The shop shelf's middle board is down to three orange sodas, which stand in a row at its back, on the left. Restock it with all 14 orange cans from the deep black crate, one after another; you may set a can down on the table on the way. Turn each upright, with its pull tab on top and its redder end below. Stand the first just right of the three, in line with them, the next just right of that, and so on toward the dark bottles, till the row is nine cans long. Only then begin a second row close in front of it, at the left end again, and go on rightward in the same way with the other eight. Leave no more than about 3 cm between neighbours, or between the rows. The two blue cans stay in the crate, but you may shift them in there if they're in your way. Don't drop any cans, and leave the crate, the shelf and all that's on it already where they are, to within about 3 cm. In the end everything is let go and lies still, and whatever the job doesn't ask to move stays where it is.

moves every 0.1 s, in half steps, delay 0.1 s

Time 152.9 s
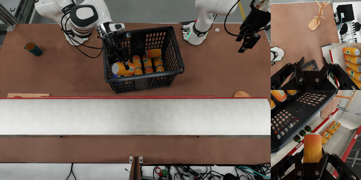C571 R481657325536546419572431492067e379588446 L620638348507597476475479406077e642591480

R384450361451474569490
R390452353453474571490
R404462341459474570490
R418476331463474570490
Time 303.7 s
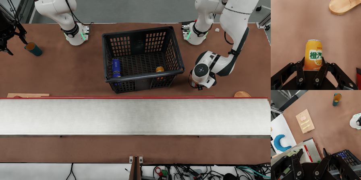C571 R361638347494597476538525589081e359591483 L618748347537592515509513401066e621599414

L496522494498496496490
L496514494498496496490
L496510496496494496490
L496510496496494496490
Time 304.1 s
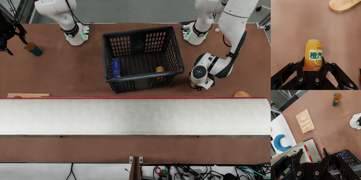C571 R361638347494597476538525589081e359591483 L618750347537591516509514401066e620601412

L496510498498494496490
L496510498
L498510498500498498522
L500506498500500498522
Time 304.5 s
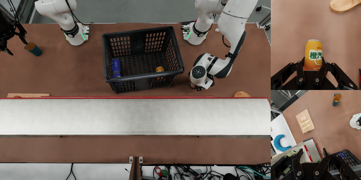C571 R361638347494597476538525589081e359591483 L617751347538591516511512401066e620601411

L502504498500500498522
L502502500500500500515
L500504504
L502504506
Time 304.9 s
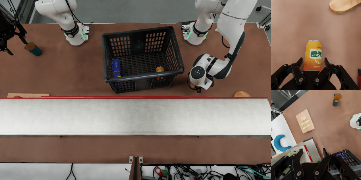C571 R361638347494597476538525589081e359591483 L617751346539591515511512401088e619601411

L500504506
L500504506
L500502506
L500500504
hold
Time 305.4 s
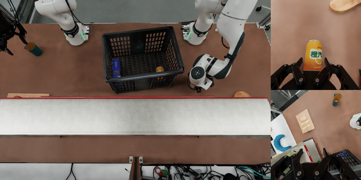C571 R361638347494597476538525589081e359591483 L617751346539591515511512401088e619602411

hold
L498490502
L496482502
L494472500
L492464500
L490454500
L488448500
L484436500
L482428502502502500500
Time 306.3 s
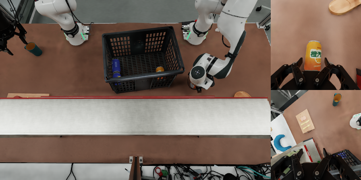C571 R361638347494597476538525589081e359591483 L617748345540591515511511401088e619600412

L480402502502494506500
L478382500500488514500
L484376500500482530500
L494378502500478544500
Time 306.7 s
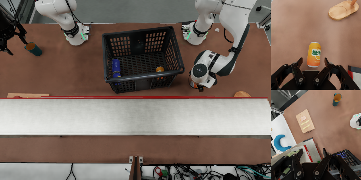C571 R361638347494597476538525589081e359591483 L615738344538591516515511402088e621597418

L510418508501484558489
L524458512501490566489
L528504516497498564489
L526534512493504558500
